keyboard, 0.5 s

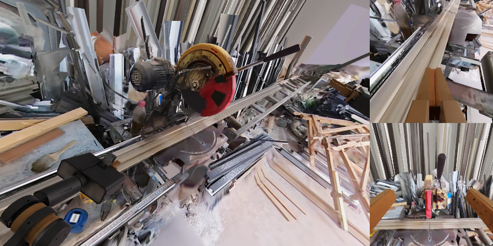R 507 70 495, -73 -5 68, 69 0 73, 72. L -59 509 372, 38 44 81, 90 0 -43, 0. Base. Head -30 42. Camera 677, 20 58 79, 94 -33 0

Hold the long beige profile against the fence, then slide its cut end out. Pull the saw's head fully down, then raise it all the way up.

B 22 -12 -0.1
